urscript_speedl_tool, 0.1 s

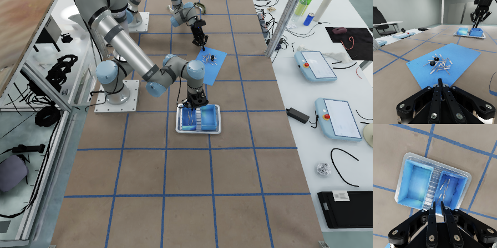R 41 912 600, 0 100 0, -96 0 -29, 18. L 126 977 1155, 36 56 -75, -90 0 -43, 0. Camera 993, 0 88 48, 100 0 0

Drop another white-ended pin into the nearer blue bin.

speedl(in_tool([-0.120, -0.208, 0.012, 0.01, 0.01, -0.26]), a=5) # right
rq_move(205) # right
speedl(in_tool([0.000, 0.000, 0.000, 0.00, 0.00, 0.00]), a=5) # left
rq_move(255) # left
